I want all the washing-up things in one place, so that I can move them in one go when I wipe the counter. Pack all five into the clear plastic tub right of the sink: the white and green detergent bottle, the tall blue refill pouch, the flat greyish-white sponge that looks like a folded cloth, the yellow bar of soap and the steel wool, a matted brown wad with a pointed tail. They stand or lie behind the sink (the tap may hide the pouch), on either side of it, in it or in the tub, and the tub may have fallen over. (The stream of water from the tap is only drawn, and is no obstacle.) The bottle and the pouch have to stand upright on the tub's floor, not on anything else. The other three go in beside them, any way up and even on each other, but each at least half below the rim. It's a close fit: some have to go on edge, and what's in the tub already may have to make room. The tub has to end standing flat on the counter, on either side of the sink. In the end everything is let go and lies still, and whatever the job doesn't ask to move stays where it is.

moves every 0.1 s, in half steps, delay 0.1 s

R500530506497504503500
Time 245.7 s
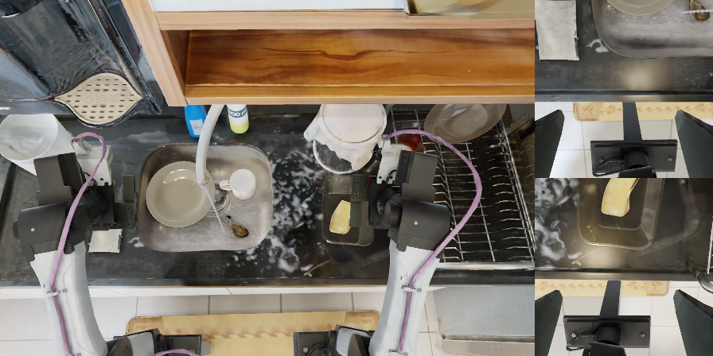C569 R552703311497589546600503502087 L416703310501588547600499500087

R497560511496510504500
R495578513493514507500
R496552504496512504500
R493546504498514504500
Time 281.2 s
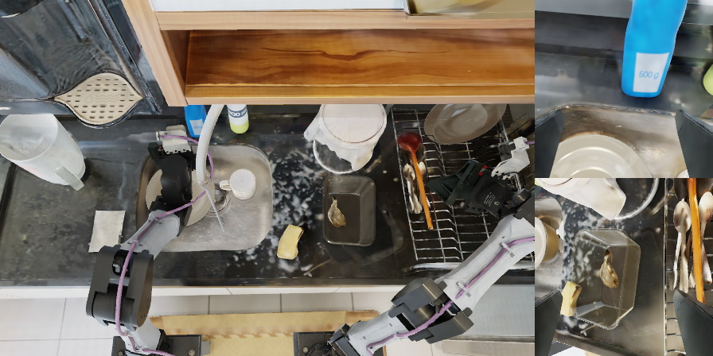C569 R594710329462554575585553505087 L439744374486521597599500514087

R496484501 L514522520510484507500
R496484501 L509502521511484506500
R497488500 L509482527515486505500
R497492500 L516484529515486505500
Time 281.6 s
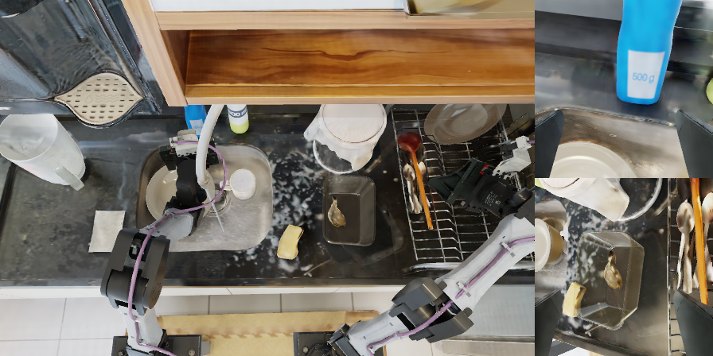C569 R594709329462554575584554504087 L442749377479514597598501521087

R500496500 L516494523511488506500
L512496519508490506500
L517492517510492504500
L522490517510494504500
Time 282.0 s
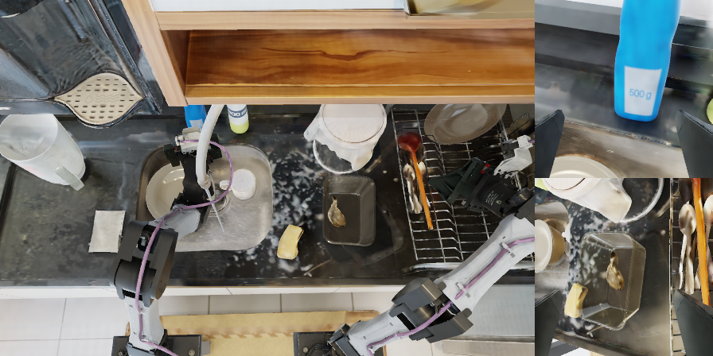C569 R594708329462553576584554504087 L443748380473508596596502527087

L526492519510494504500
L528496512507496504500
L527494508
L521492505
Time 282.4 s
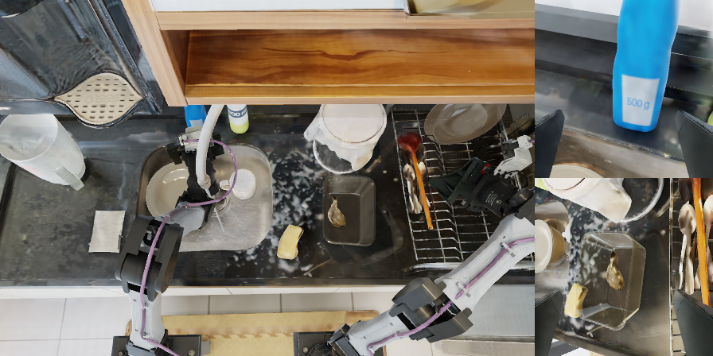C569 R594708330462553575584554504087 L444748382470505595595502530087

L507490507
L504490507
L505492509
L506494506
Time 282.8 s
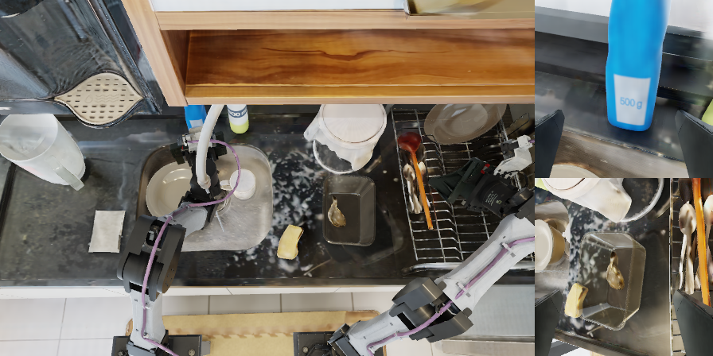C569 R594708330462553575584554504087 L445748382470503595595502530087

L506498503
hold
hold
hold
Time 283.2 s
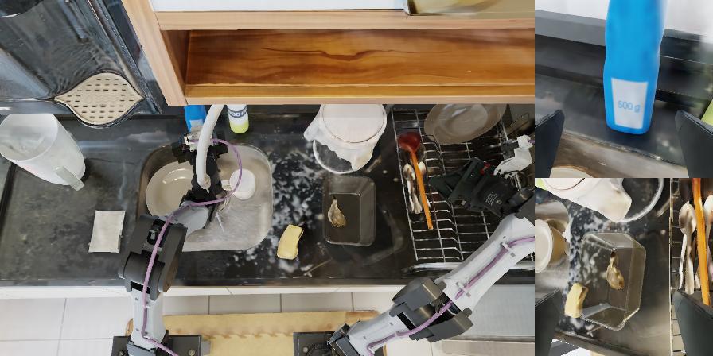C569 R594708330462553575584554504087 L446747382470503595595503530087

hold
L495500530500512500500
L490502559500524500500
L492502561500526500500
L487506559497522500500
L497504555497518500500
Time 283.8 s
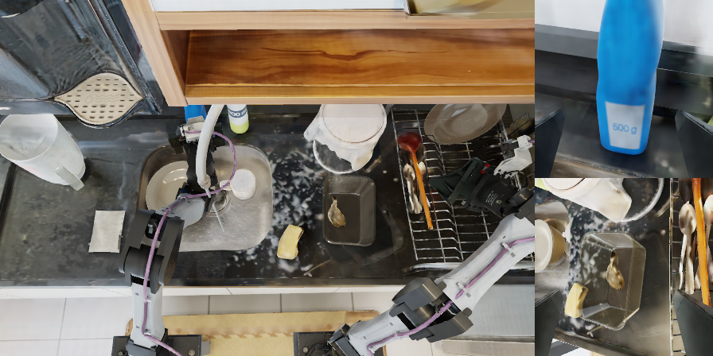C569 R594708330462553575584554504087 L445747389475501597597502525087

L503504552497516500500
L499508542497514500500
L495508527497510500500
L492506521497506500500
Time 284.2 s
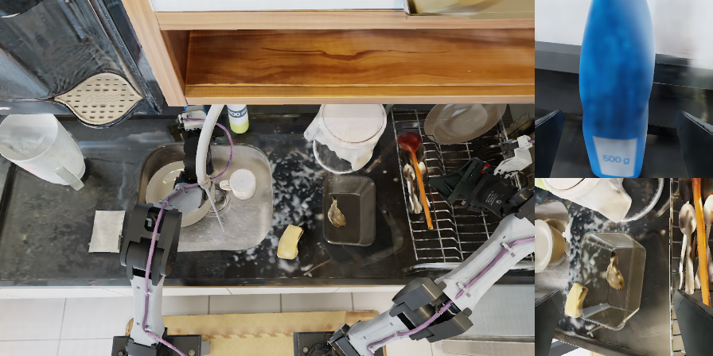C569 R594708330462553575584554504087 L445747398481502598598502519087

L492506521497506500500
L491508522
L490510521
L490510518
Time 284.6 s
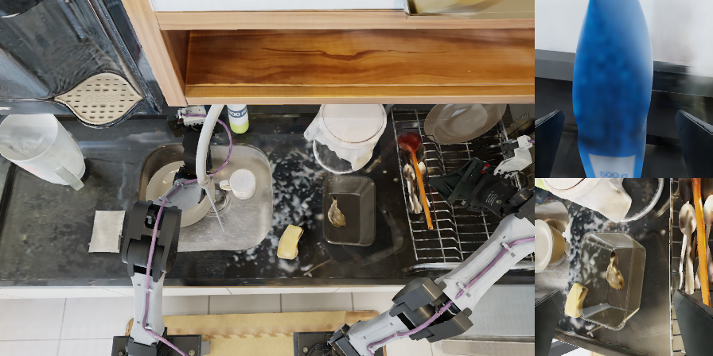C569 R594708330462553575584554504087 L445746401482501598598501518087

L490508518
L488506520
L488508514
L490510507
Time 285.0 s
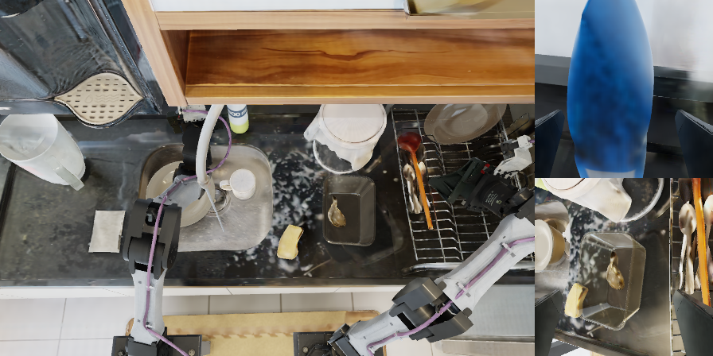C569 R594708330462553575584554504087 L444746404483501598598501517087

L491510503
L493510504
L493510504496502501460
L491508503497502500460
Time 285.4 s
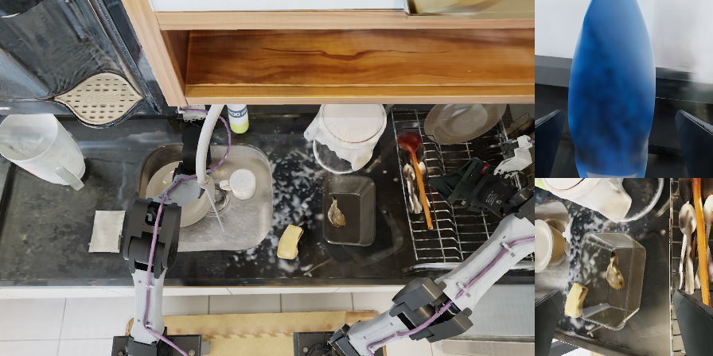C569 R594708330462553575584554504087 L444746404483501598598501517087

L493508501497502500460
L499506501497502500460
L497506500499502499460
L497504500499500499460
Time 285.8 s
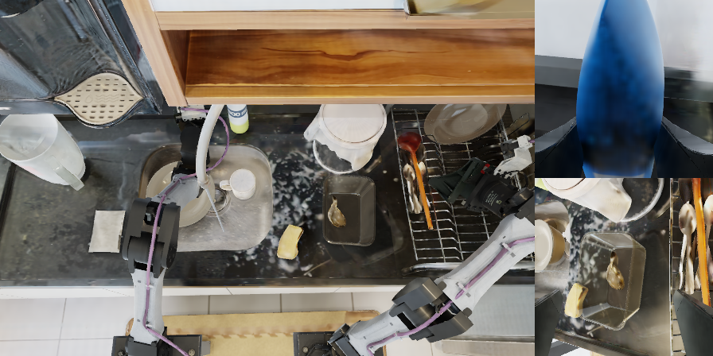C569 R594708330462553575584554504087 L443747405483502599599502516046

L499506499499500499460
L499506499499500499460
L499506499
L499504499
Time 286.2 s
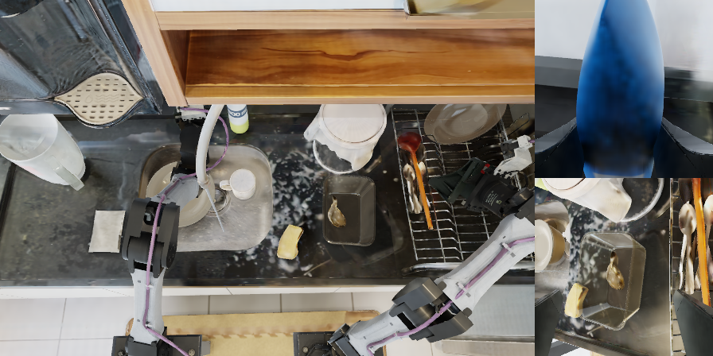C569 R594708330462553575584554504087 L443747405484502599599502516045

L499504499
L499504499
L499504499
L499504499
L499504499
L499504499
L499504499
L499504499
hold
L499504499
L499504499
L499504499
L499504499
L499468499
L499432499
L499396493
L499366490508500500490
L494356470518504499490
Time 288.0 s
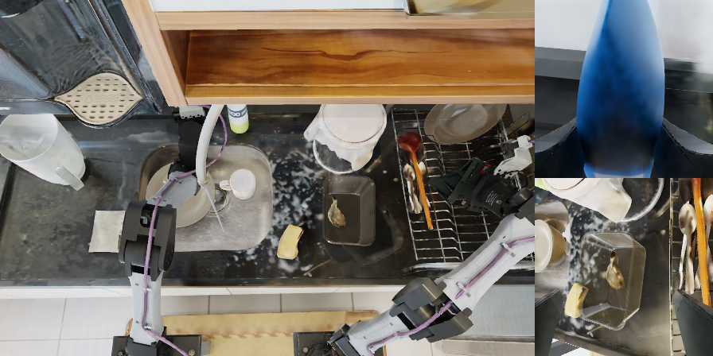C569 R594708330462553575584554504087 L443747403484511598599502516045

L496358476526504498490
L492348457531508495490
L498346469533508496490
L503348480533506496490
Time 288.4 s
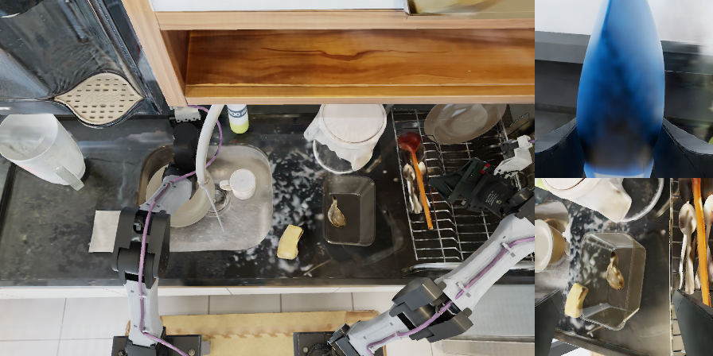C569 R594708330462553575584554504087 L441747398486517598599502514045

L509348497534504498490
L510354499534504498490
L510354499535504499490
L508354500535502499490
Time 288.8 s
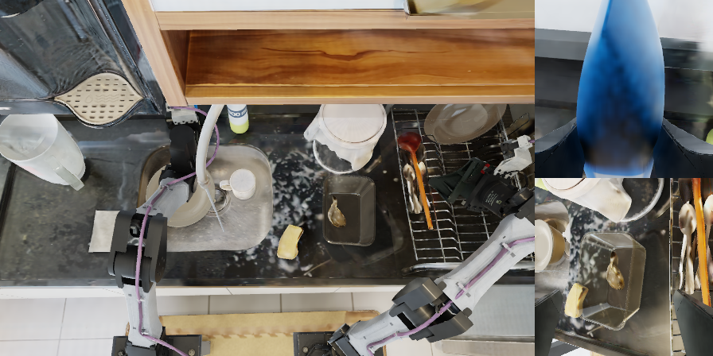C569 R594708330462553575584554504087 L440746397487516598599501513045

L501350475534506498490
L493366446527510496490
L487392423521514496490
L482424420516516493490
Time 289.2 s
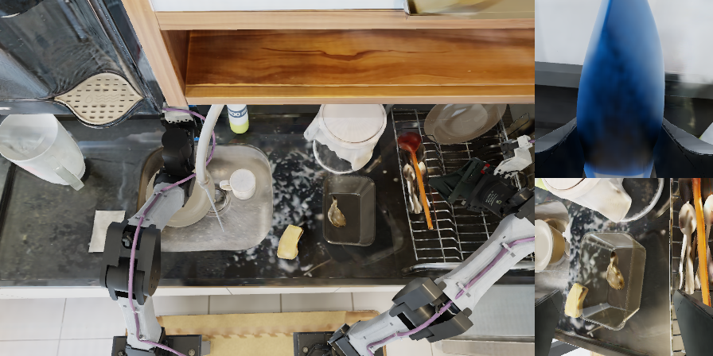C569 R594708330462553575584554504087 L440730392491504599600498509045

L486454442510512496490
L493462443509514495490
L499458435510518493490
L497448419513520493490
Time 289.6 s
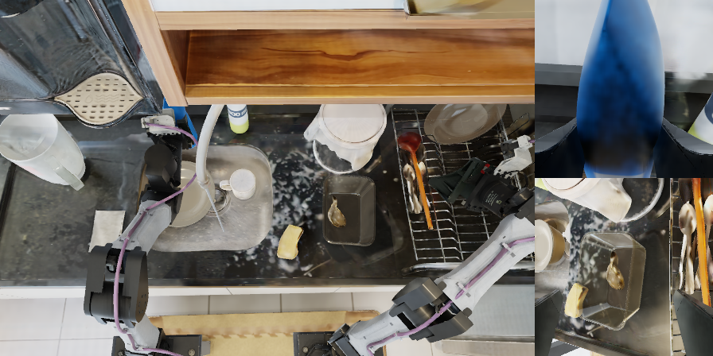C569 R594708330462553575584554504087 L437725381496502600600495504045

L498442441514516495490
L503442439514516495490
L504452432511518495490
L503460417509520495490
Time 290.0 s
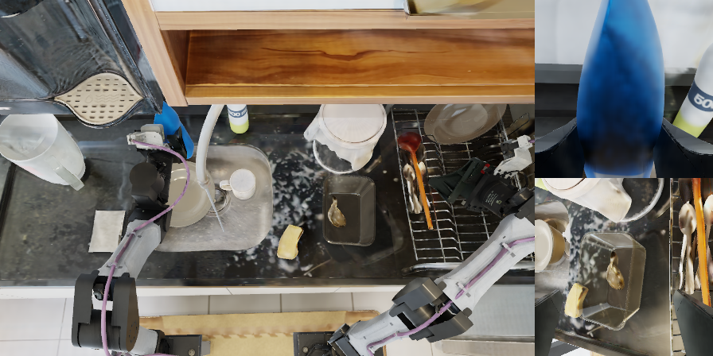C569 R594708330462553575584554504087 L435720372502498600600493498045

L503462439510516496490
L508464439509518497490
L513472432506520497490
L512476417506522497490
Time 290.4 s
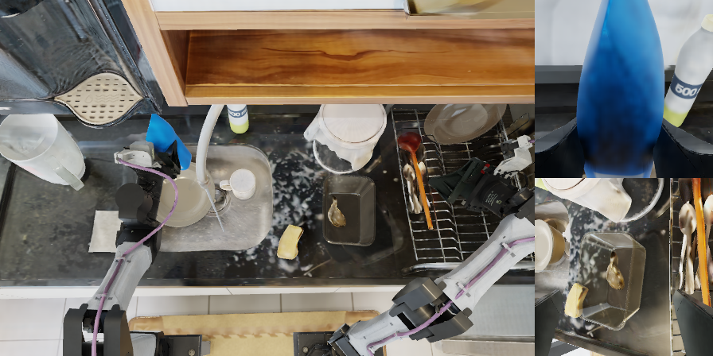C569 R594708330462553575584554504087 L435714360510494599599491490045

L511474439506518497490
L517474440507520499490
L521482433504524499490
L523490417503526500490
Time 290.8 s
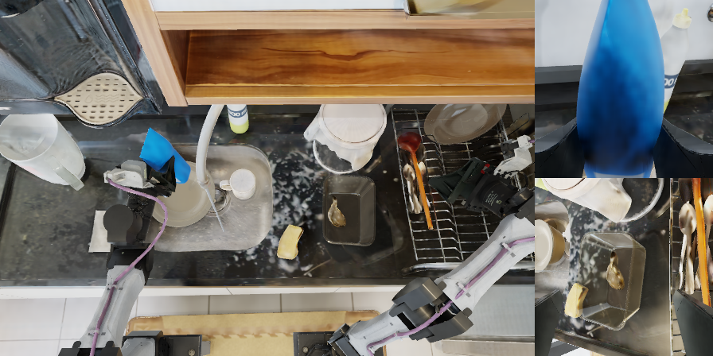C569 R594708330462553575584554504087 L436710349518490598598491481045

L521488438503522500490
L530484441504524502490
L534490437503526503490
L538496424501530504490
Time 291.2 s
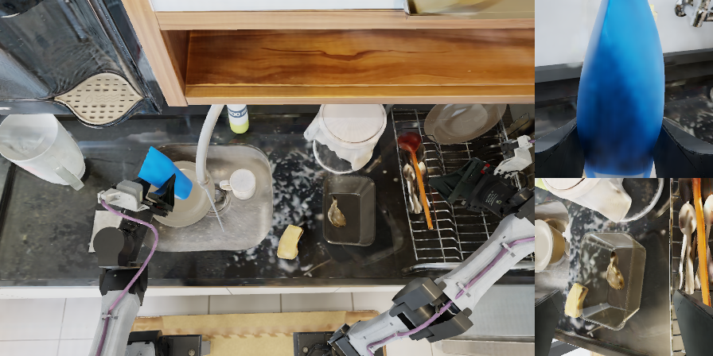C569 R594708330462553575584554504087 L439707335530488595595492469045

L532494444503524503490
L541492447504526504490
L548498446500530506490
L554502437500532508490
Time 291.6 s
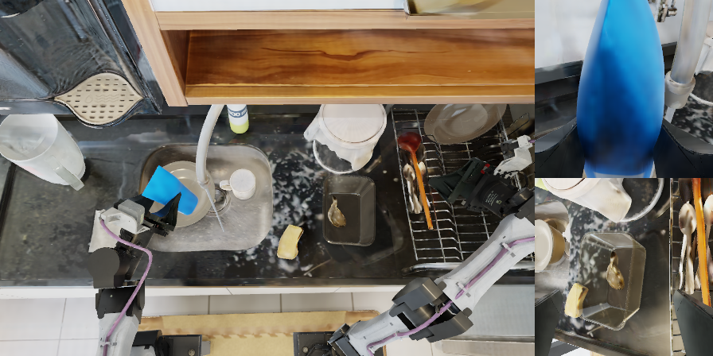C569 R594708330462553575584554504087 L443704326540486590591495459045

L565494441504538510490
L576492446505540511490
L570498460504536510490
L574496473505536511490
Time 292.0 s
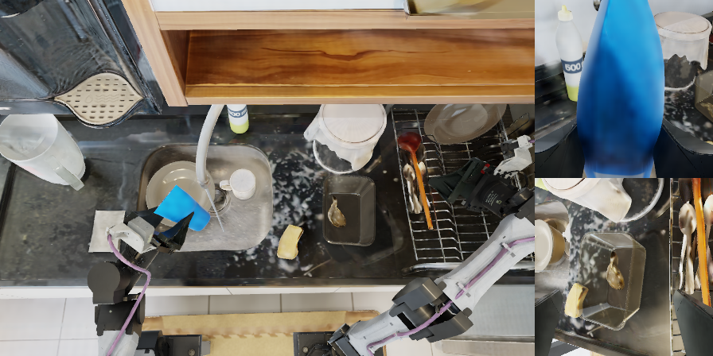C569 R594708330462553575584554504087 L454703315559486580580499441045

L578488483508536511490
L574484490508532511490
L576474502510530510490
L582458510514528509490
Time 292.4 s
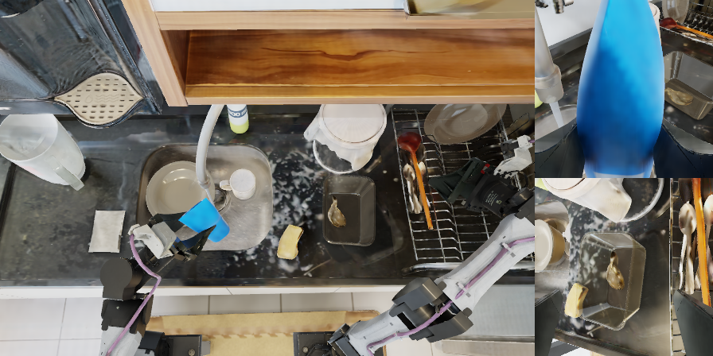C569 R594708330462553575584554504087 L466705310574490566567501426045

L587454516515528507490
L559462515513518505490
L559466521513516505490
L570466524511518503490
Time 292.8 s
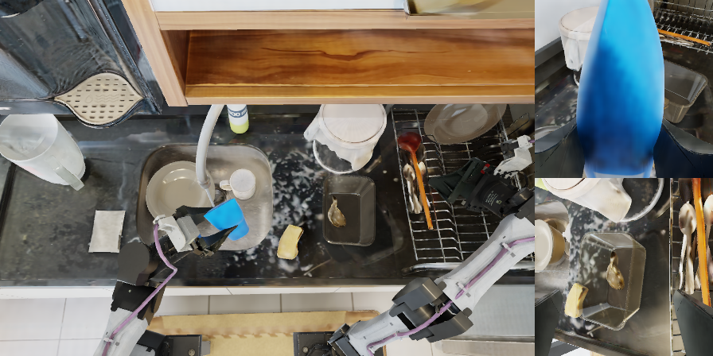C569 R594708330462553575584554504087 L478703310583491555555504417045

L587464527513522505490
L566470525511516503490
L566470528510514502490
L574470528510514502490
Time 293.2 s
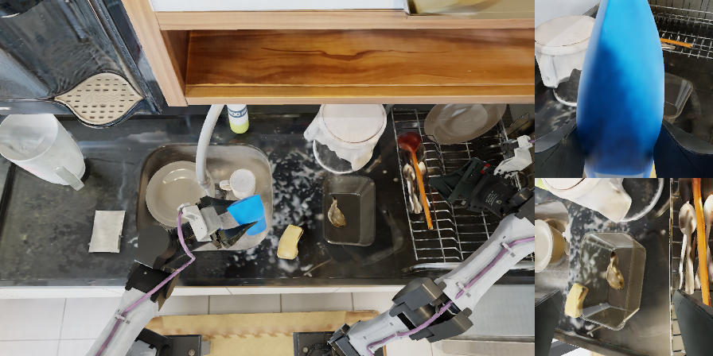C569 R594708330462553575584554504087 L489702313589492544545506411045

L590470530510518502490
L569474525510512502490
L567476530510512502490
L577476531508514500490
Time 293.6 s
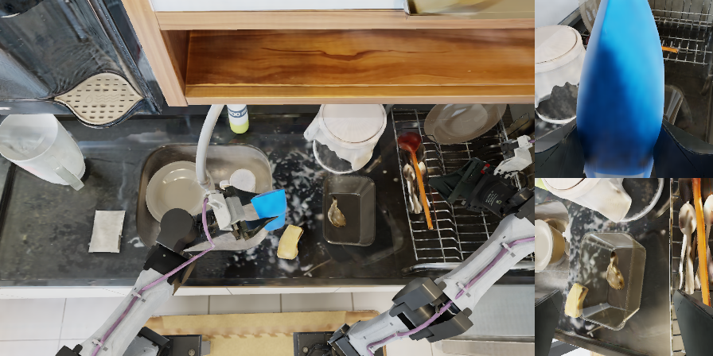C569 R594708330462553575584554504087 L501701316593494535536507407045

L591478534508516500490
L573484527507512502490
L572486526507512502490
L579482530507514502490
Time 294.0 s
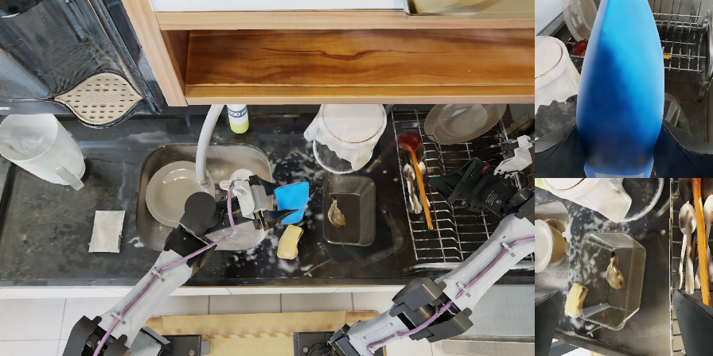C569 R594708330462553575584554504087 L512701320596495528529507404045

L593486533506518500490
L573494524504514502490
L573502524503516503490
L579498527500518503490
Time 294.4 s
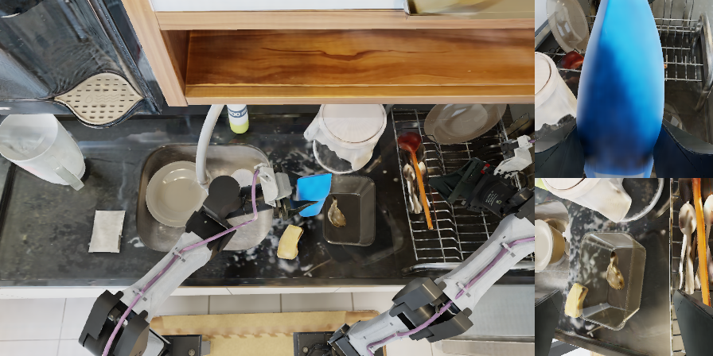C569 R594708330462553575584554504087 L523701324598496521521506403045

L593496533501522501490
L573500524501518501490
L573504521500518503490
L579504524497520503490
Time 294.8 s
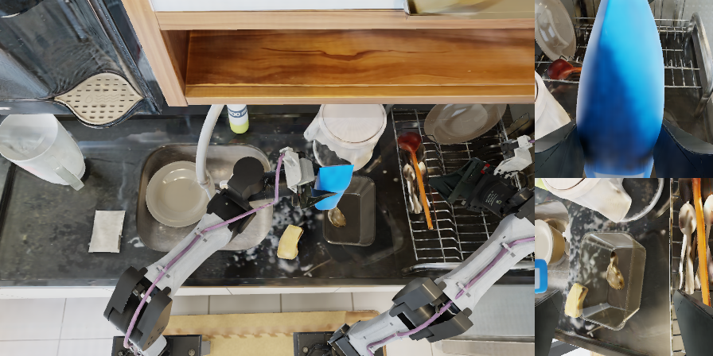C569 R594708330462553575584554504087 L534703329599499513513504401045

L589500529499522501490
L572504520499520501490
L563508514499518501490
L556504510499516501490
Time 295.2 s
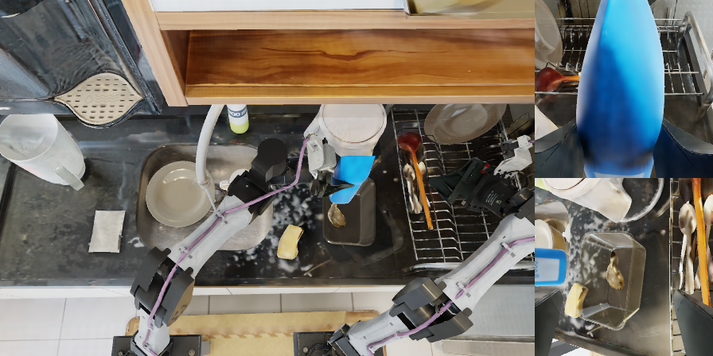C569 R594708330462553575584554504087 L545704334600501505505502400045

L556498510500516500490
L549500505500514500490
L542502504500512500490
L537504504500510500490
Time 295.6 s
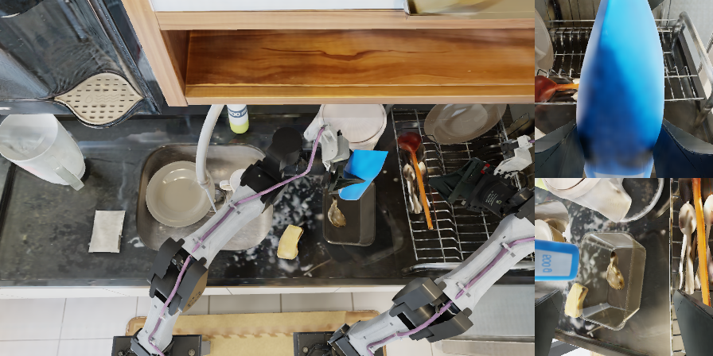C569 R594708330462553575584554504087 L551705337600502499499500400045

L535504502500510500490
L534504501500510500490
L533504499499510499490
L533506499499510499490
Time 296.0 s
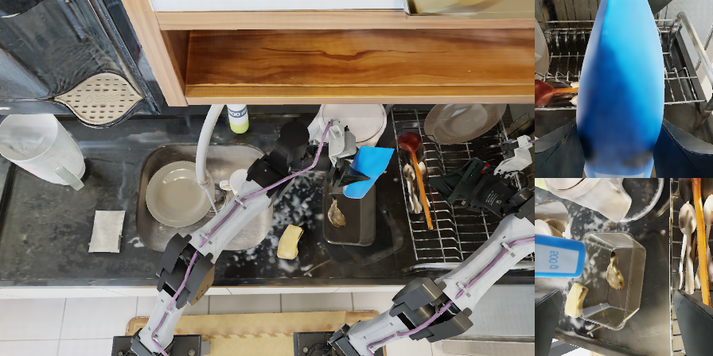C569 R594708330462553575584554504087 L554705338600503496496499400045

L527506496499508501490
L521506496499506501490
L519502493
L517500495
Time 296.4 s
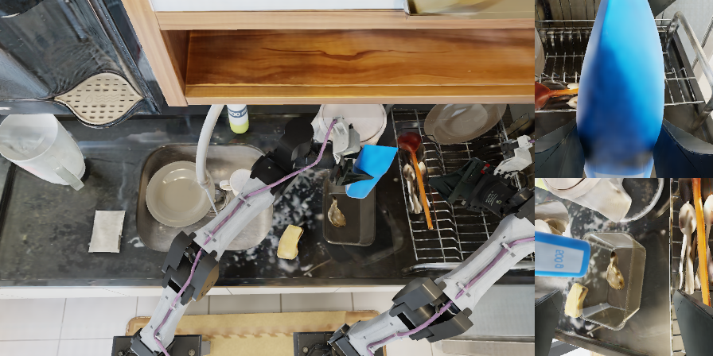C569 R594708330462553575584554504087 L556706339600503494494498400045

L517502495
L517504495
L513506493
L509506495
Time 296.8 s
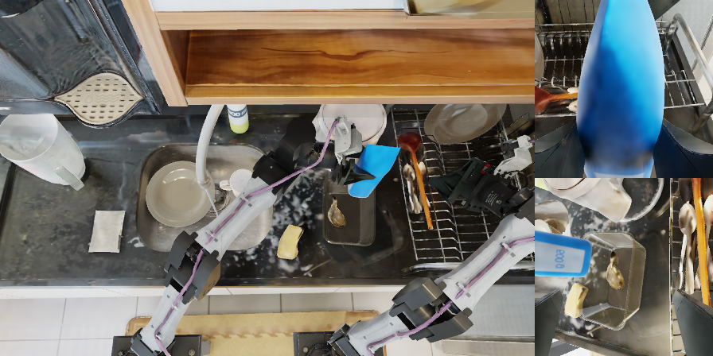C569 R594708330462553575584554504087 L557705338600503493493499400045

hold
hold
L498496504
hold
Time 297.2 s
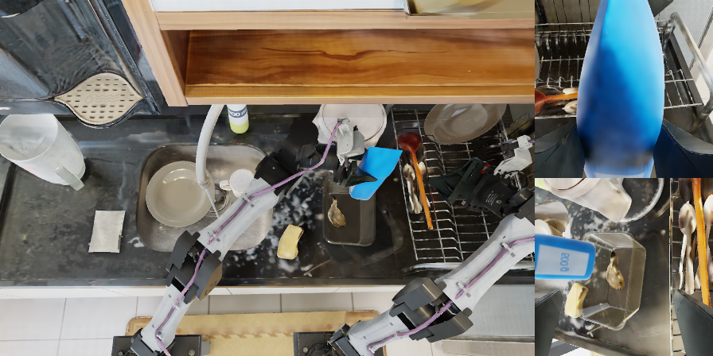C569 R594708330462553575584554504087 L558706338600503492492498400045

hold
L499504501
L499504501
L499504501
L499504501
L499504501
L499504501
L499504501
L496526504
L493546504503500500490
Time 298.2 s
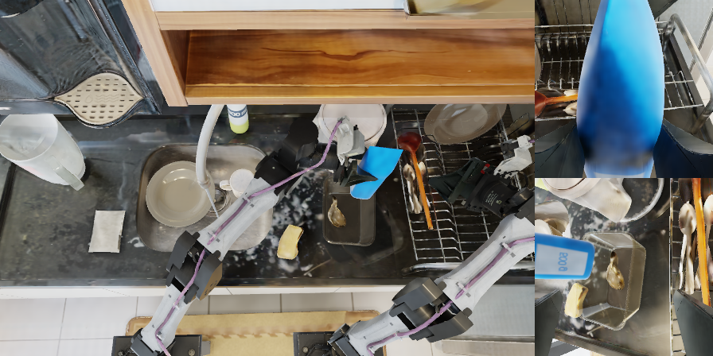C569 R594708330462553575584554504087 L558705338600502492492499400045

L494574503
L496590498
L497590500
L500592503
